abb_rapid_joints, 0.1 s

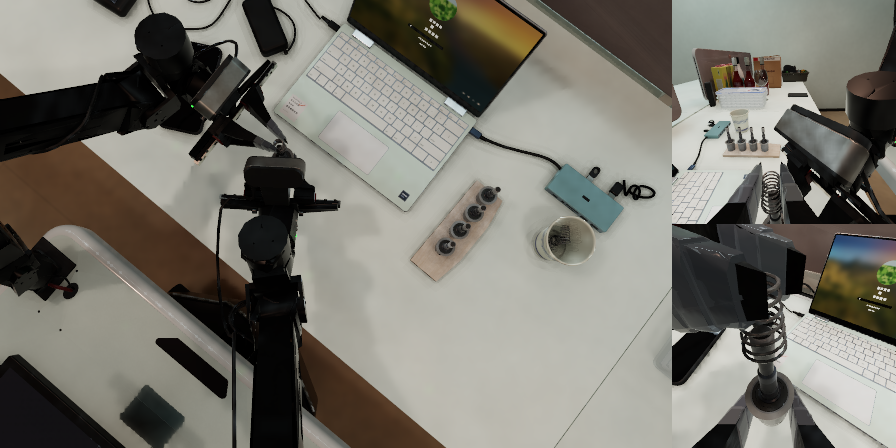R joints 48 111 61 32 11 3, 396 69 126, 77 55 -33, 58 -81 -1, 26. L joints -10 110 65 43 79 4, 397 72 213, 4 -100 0, -100 -4 -1, 14. Camera 294 -110 889, 10 7 -99, 62 -78 0
T_ROB_R: MoveAbsJ [48.0,110.8,60.9,31.7,10.7,3.3], vmax, fine, tool0;
T_ROB_R: g_MoveTo 25.7;
T_ROB_L: MoveAbsJ [-9.7,110.3,64.6,43.1,78.8,3.8], vmax, fine, tool0;
T_ROB_L: g_MoveTo 13.8;

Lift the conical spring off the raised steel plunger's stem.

T_ROB_R: g_MoveTo 0.0;
T_ROB_L: MoveAbsJ [-8.4,107.6,66.0,38.6,80.1,4.2], vmax, fine, tool0;
T_ROB_L: g_MoveTo 7.2;
